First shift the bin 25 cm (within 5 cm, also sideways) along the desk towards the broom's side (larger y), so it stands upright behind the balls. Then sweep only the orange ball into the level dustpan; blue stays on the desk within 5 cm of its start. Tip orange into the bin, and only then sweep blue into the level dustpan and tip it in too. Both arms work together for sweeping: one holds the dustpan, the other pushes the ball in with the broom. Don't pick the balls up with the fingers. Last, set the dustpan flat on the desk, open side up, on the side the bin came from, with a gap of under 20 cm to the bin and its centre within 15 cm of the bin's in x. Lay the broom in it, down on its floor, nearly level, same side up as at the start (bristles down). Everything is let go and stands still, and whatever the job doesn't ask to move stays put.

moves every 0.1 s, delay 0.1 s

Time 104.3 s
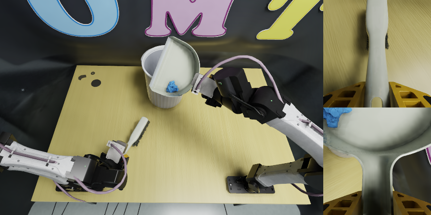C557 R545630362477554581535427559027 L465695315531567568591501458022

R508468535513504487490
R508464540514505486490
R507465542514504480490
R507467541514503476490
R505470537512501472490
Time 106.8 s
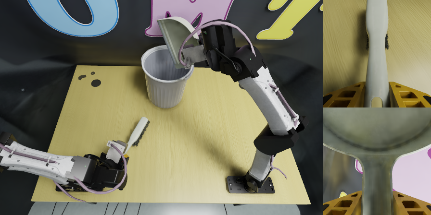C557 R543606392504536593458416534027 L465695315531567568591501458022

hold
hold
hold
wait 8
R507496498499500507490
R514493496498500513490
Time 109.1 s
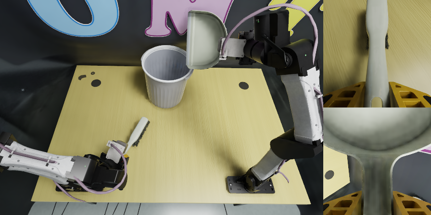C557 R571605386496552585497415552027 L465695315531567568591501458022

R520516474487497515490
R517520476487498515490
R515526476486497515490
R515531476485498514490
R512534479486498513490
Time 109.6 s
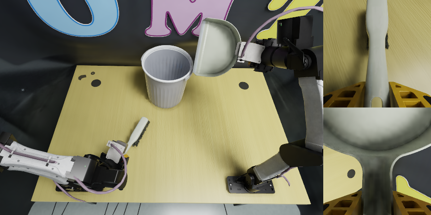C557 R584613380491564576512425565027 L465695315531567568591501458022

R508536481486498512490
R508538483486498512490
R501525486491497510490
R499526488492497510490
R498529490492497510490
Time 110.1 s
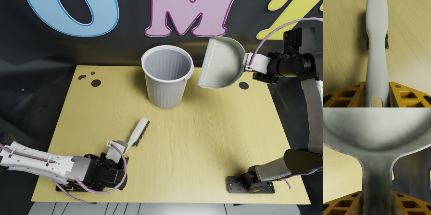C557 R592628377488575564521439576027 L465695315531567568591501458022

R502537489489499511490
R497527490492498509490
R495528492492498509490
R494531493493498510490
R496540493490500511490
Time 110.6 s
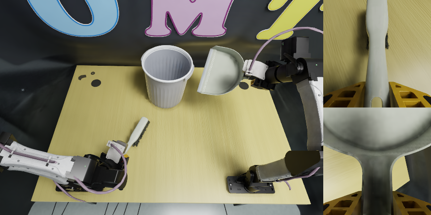C557 R596641378484581556528449581027 L465695315531567568591501458022

R494529492492499509490
R492527493492499510490 L512498503
R492532496492500511490 L524495506500499501490
R494544496489501511490 L533493507500500503490
R493535495490500510490 L527491504499502503490
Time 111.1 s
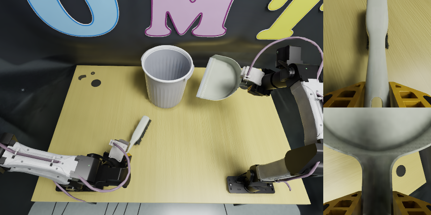C557 R598654378481585550533458584027 L469695317529566569592501460022

R492535496490500510490 L531488505499503501490
R491537498491500511490 L537487508499502501490
R492545497489501512490 L546487510
R491538495489501511490 L536489507499503502490
R491537494489501511490 L535489508499503501490
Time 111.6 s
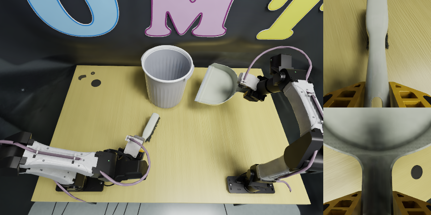C557 R600668380477588542539468587027 L481694321526568569592504462022

R490537496491501511490 L539489511498503501490
R491544496489501512490 L546489514
R490538493490501511490 L537490509499503500490
R490537493490501511490 L536491510499503501490
R489537494491501512490 L540490512
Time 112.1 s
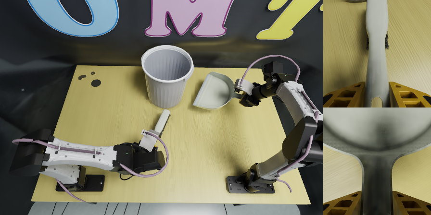C557 R601683382474590535544479587027 L494692325525569568592505462022

R490544495489502513490 L546490516
R490537491490501511490 L536492511
R489536491490501511490 L535492513499502499490
R489536493491502512490 L538491516
R489543494490502513490 L543491521
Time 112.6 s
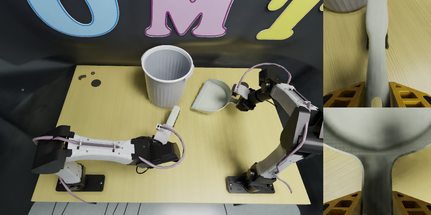C557 R601696384470591530548488587027 L508691331524570567592505462022

R489537489490502512490 L533493515499502501490
R488521488493501510490 L533494516
R488509488495499507490 L535493519499501500490
R489506489496499506490 L540493524
R489506489496499506490 L530494518
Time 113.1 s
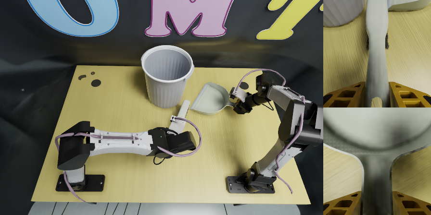C557 R601705384465590526551495586027 L521689340522570568593505464022

R489506489496499506490 L530495519500501500490
R489506489496499506490 L533494521
R491505490496499505490 L539494526500501499490
R493503493497499504490 L529496520
R495501496498499503490 L529496520500501499490
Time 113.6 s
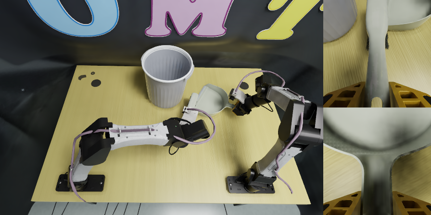C557 R600707383462590524551499586027 L533688349521570568594505466022

R497500498 L532496522501502499490
L537496526501501498490
L528498521
L524500518501502498490
L523499515501503498490
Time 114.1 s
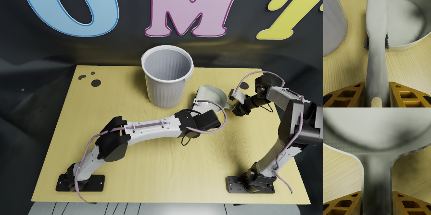C557 R599707382460589522551501586027 L544688359521569569595504468022

L522498514501503498490
L519499512500503498490
L515500510
L514500508
L513500506500502499490
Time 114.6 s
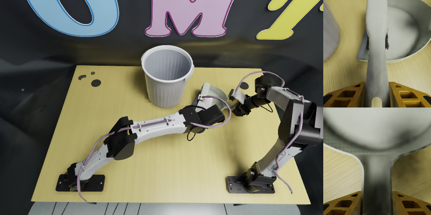C557 R599707382460589522551502586027 L550688364523567570595502467022

L513501505
L511501505
L511501506
L509500505
L507500503
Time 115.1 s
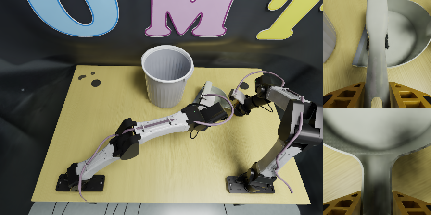C557 R599707382460589522551502586027 L553688367523567571595502468022

L506500500
L505500499
L505501499
L505501499
L504501499
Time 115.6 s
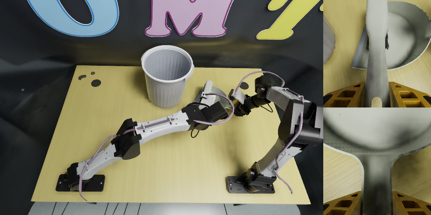C557 R599707382460589522551502586027 L554688367523567571594502467022

L502501499
hold
hold
hold
hold
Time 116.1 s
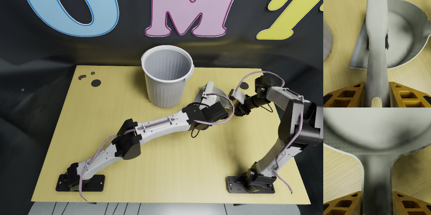C557 R599707382460589522551502586027 L555688367524567570594502466022

R501500500501500499540
R501500500501500499540
R501500500501500500534
R501500500501500500507
hold
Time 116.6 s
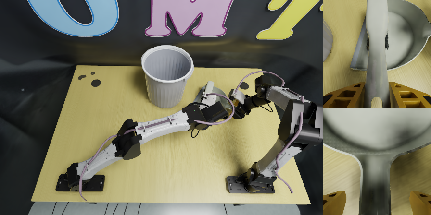C557 R599707382460589522551502586069 L555688367524567570594502466022

hold
hold
hold
R501488497 L500510501501500499490
R503477496 L499520501
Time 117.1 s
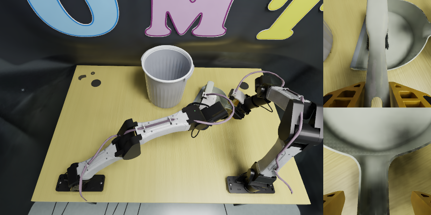C557 R599707382460589522551501586070 L555688367525567570594501466022

R505464498 L493528499
R508452505505500499500 L491518499500501502490
R510444507507500499500 L494502501
R511443505507500499500 L494494501
R509454504507500499500 L493491500
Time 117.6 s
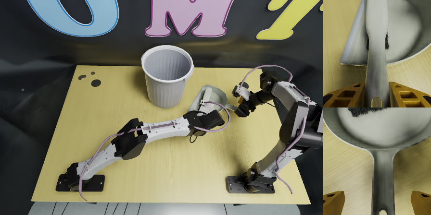C557 R601696379459590518551506586070 L555703368524567570594502465022

R509455503507500499500 L494492500
R509453500505500499500 L494493500
R510449500505500499500 L494495500
R508460503507499499500 L493495500
R504474504507499499500 L493495500
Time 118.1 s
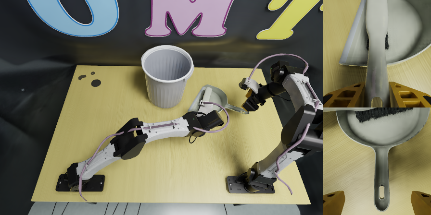C557 R604681378460590519551505586070 L555703368525566571594502465022

R501485501504499500500 L493495500
R500487500503500500500 L494495500
R500487501504500500500 L494495500499500500539
R501488501504500500500 L494495500499500500539
R500489500503500500500 L495494500499500500528
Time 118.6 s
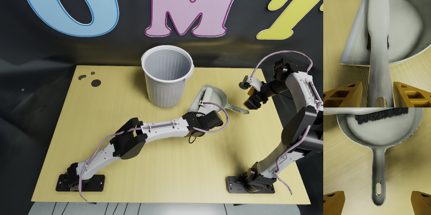C557 R605679379460590520550503586070 L554704368525566571594502465045

R500491500 L499490499
R500495500 L501489498
L501493498
L501499498
L498491496
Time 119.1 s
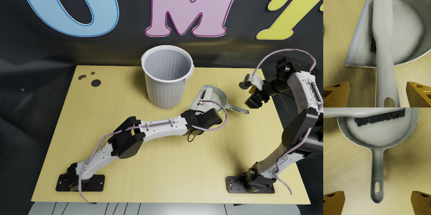C557 R605676379461589522550501586070 L553701369525566571594501465060

L496479495
L492465492
L490453491501501496500
L489453491502500496500
L487465490
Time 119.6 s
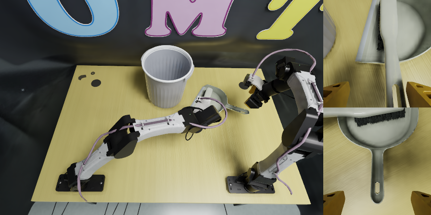C557 R605676379460589522550501586070 L549692367524568570594502465060

L488481490
L488493490
L491496491
L493494491
L495492492
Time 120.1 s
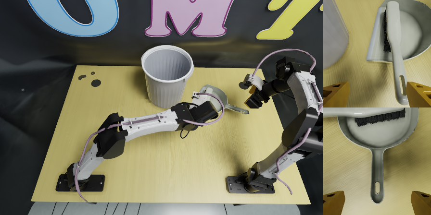C557 R605676379460589522550501586070 L543683364525567570594502465060

L496492493
L496493493
L496494493
L496495493
L498496494
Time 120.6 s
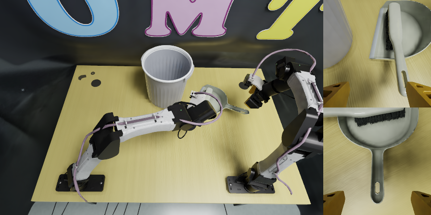C557 R605676379460589522550501586070 L541680363525567570594502465060

L499498496
L500500497
L501501497
L501501497
L501500497
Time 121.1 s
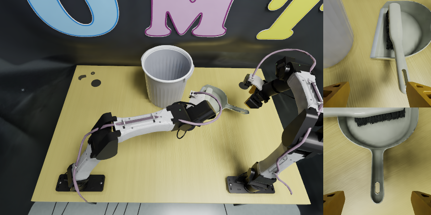C557 R605676379460589522550501586070 L540679362525567570593502464060

L501500498
hold
hold
hold
hold
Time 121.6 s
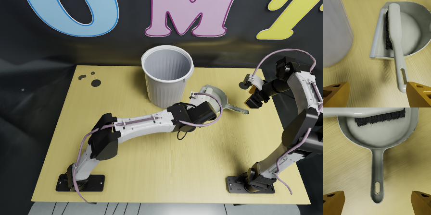C557 R605676379460589522550501586070 L540679361525567570594502465060

hold
hold
hold
hold
hold
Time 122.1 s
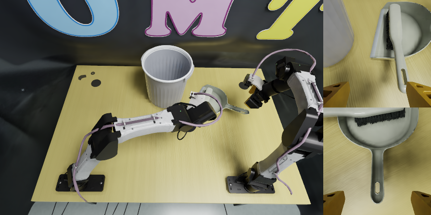C557 R605676379460589522550501586070 L540679361525567570594502466060

hold
hold
hold
hold
hold
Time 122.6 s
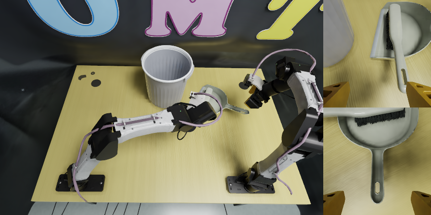C557 R605676379460589522550501586070 L540679361525567570594502466060

hold
hold
hold
hold
hold
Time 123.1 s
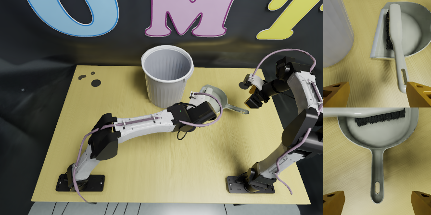C557 R605676379460589522550501586070 L540679361525567570594502466060

done
